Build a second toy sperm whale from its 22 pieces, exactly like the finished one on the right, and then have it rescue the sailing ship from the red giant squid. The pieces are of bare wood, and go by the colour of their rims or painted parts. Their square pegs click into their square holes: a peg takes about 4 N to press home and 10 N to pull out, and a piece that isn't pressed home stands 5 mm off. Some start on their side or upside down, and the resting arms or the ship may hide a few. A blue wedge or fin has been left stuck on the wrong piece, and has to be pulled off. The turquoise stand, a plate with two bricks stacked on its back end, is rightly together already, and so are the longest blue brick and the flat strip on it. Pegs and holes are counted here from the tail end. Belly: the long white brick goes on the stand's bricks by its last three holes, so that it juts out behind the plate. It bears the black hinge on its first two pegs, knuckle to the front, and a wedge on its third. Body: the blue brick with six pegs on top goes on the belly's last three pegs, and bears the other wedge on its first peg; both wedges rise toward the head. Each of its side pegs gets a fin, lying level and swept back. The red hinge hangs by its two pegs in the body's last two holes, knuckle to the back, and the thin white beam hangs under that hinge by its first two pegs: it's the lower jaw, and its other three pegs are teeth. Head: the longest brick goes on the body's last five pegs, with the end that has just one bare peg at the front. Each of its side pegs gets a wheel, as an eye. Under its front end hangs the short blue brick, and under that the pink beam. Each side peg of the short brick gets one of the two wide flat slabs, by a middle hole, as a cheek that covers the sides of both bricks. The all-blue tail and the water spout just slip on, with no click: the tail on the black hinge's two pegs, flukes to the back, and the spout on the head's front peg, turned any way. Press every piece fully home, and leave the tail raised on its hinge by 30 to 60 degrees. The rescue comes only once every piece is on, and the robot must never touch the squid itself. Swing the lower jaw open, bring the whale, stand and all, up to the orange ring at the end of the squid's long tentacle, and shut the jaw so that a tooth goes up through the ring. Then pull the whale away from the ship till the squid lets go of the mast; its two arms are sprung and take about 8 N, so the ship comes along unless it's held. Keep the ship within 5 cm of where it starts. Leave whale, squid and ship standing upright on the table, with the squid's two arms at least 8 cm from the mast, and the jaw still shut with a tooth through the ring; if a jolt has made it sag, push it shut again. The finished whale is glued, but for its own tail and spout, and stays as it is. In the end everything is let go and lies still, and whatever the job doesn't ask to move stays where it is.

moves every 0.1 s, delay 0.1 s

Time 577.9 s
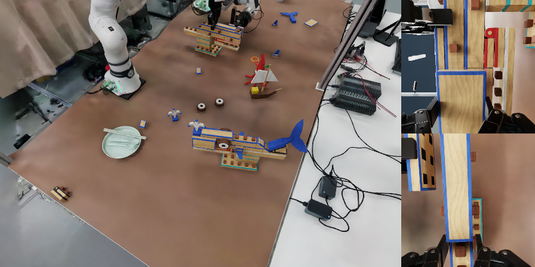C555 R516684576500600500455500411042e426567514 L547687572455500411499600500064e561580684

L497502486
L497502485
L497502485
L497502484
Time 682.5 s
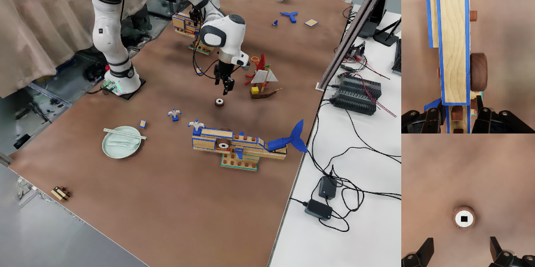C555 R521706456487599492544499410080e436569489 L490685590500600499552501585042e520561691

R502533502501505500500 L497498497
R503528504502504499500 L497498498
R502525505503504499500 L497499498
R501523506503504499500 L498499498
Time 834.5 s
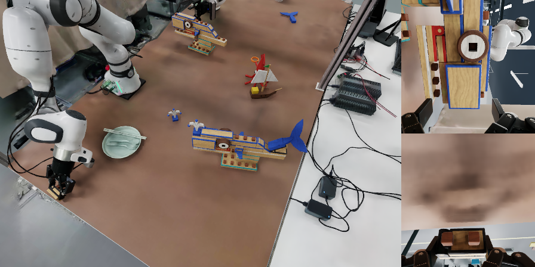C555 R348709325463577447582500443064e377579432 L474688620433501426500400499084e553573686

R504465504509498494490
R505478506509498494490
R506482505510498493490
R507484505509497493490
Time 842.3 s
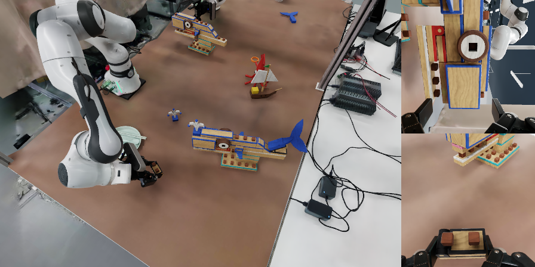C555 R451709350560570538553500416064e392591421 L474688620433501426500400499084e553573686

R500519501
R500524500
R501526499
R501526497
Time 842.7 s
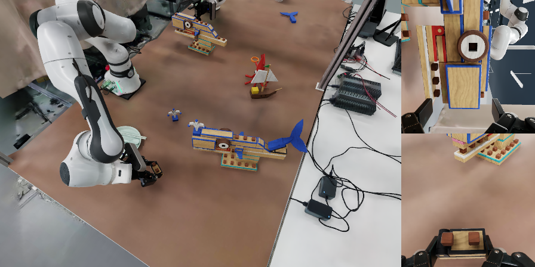C555 R450713352560571537553501415064e392592420 L474688620433501426500400499084e553573686

R502525496
R502522495
R503517494
R503515494
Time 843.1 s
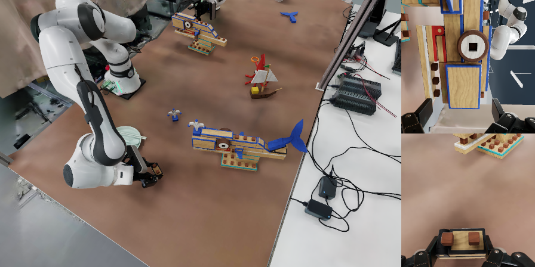C555 R450718352560571538552501415064e392594419 L474688620433501426500400499084e553573686

R503515493
R503516493
R504517493
R504515492
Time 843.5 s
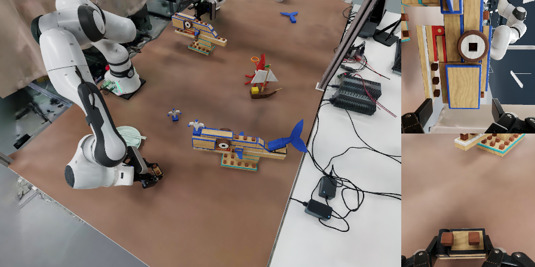C555 R450719353560571537552501415064e392595419 L474688620433501426500400499084e553573686

R504512492
R504510492
R504509491
R504508491
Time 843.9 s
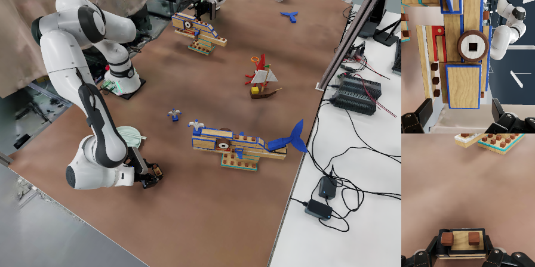C555 R450720353560571538553501415064e392596418 L474688620433501426500400499084e553573686

R504508491
R504508492
R504506493
R503503496
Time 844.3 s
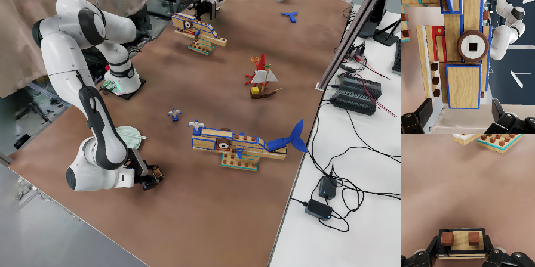C555 R450722351560570537553499415064e392597417 L474688620433501426500400499084e553573686

R502502498
R502502500
R501502501
R501502501
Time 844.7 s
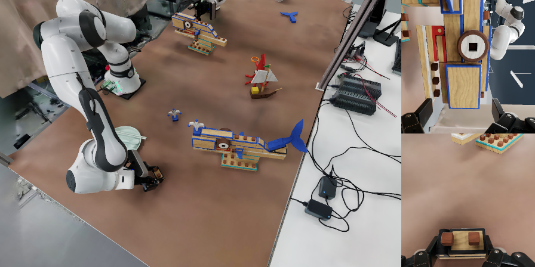C555 R450722350561570538553499415064e392598417 L474688620433501426500400499084e553573686

R500501501
R500500500
R499500500500500500520
R499500500500500500520
R499500500500500500520
R499500500500500500514
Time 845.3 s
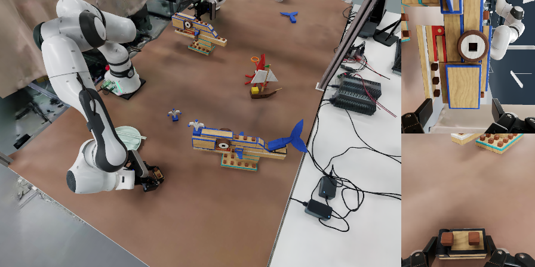C555 R451722350561570538554499416083e392599417 L474688620433501426500400499084e553573686

R499498500
R498497500
R498496500
R498496500
R498497501
R498497501
R498497502
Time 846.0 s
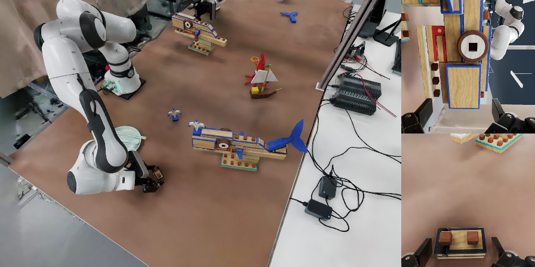C555 R450722350561570537553499415084e391599417 L474688620433501426500400499084e553573686

R485481494
R471465486
R467459484501504503500
R469459486502509505500
R481472495504515509500
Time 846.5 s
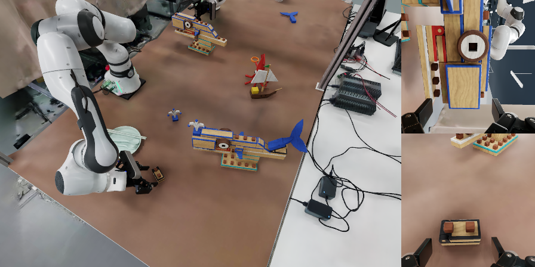C555 R442712343561572534549499413084e390595419 L474688620433501426500400499084e553573686

R494484504505519512500
R502493512505522513476
R505498515505523515476
R504498517505523515477
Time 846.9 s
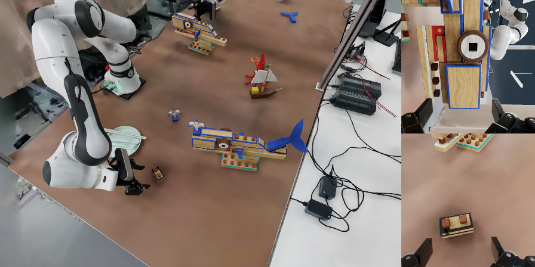C555 R442710342559577525531507405063e392588423 L474688620433501426500400499084e553573686

R503496516505524515493
R502494515505524515500
R501494515505525515500
R501494515504525515500
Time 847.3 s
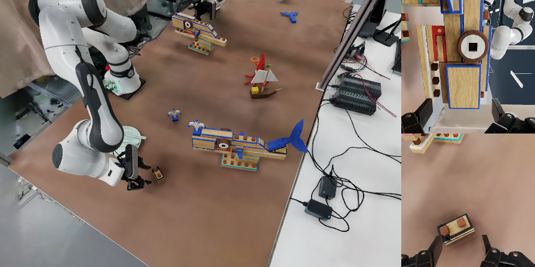C555 R444709344553583516510513401060e396582428 L474688620433501426500400499084e553573686

R501494514504525515500
R501494514504524514500
R501494514504524514500
R500495514504524515500
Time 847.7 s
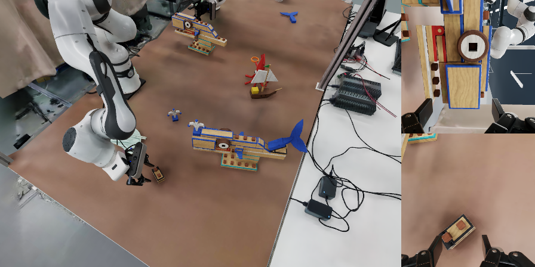C555 R445708345544590506481517403060e401577434 L474688620433501426500400499084e553573686

R498495514504523516500
R498495514504523516500
R498495513504523516500
R498495512503523516500
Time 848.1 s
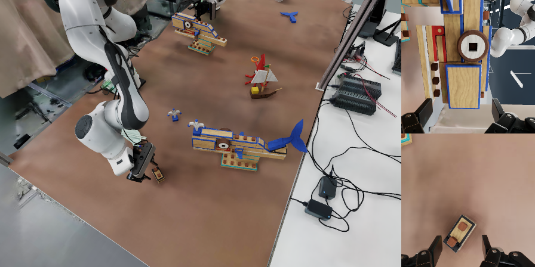C555 R446707347532595502456516412060e406574439 L474688620433501426500400499084e553573686

R498495512503522516500
R498495512503522515500
R499495511503523515500
R498495510502523515500
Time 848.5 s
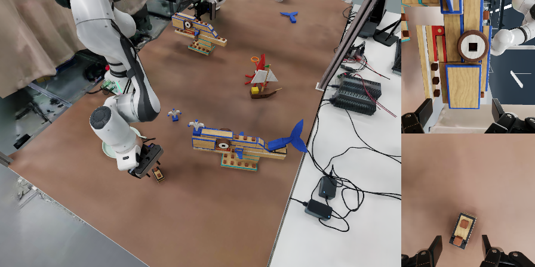C555 R447706348520598500438513423060e411573442 L474688620433501426500400499084e553573686

R499495510502523515500
R499494510503522515500
R499494511503522515500
R498494508503516511500
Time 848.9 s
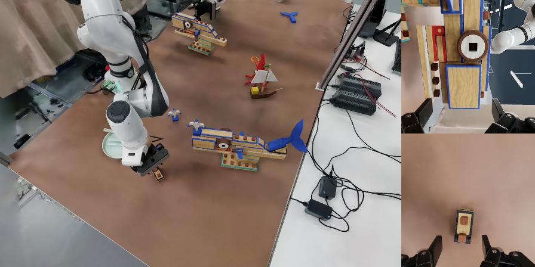C555 R448705351505600500419504442060e415572445 L474688620433501426500400499084e553573686

R498495503501509507500
R496497500500504504500
R494498499500502504500
R495498500500501504500
